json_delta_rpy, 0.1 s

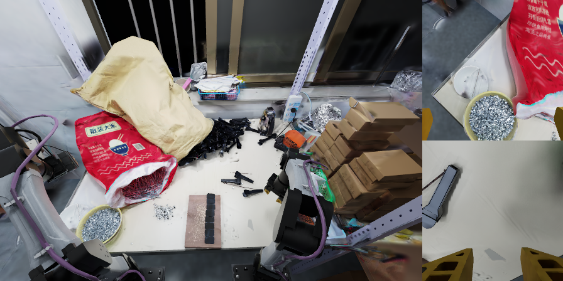R 263 -320 110, 2 9 -100, -71 -70 -8, 34. L 236 443 354, 46 41 -79, 67 -74 0, 93. Camera -91 -50 827, 69 -1 -72, -3 -100 -1

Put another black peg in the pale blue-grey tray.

{"right": {"position": {"x": 9.0, "y": 8.9, "z": -3.6}, "rotation": {"roll": -0.1, "pitch": 0.4, "yaw": -4.2}}}
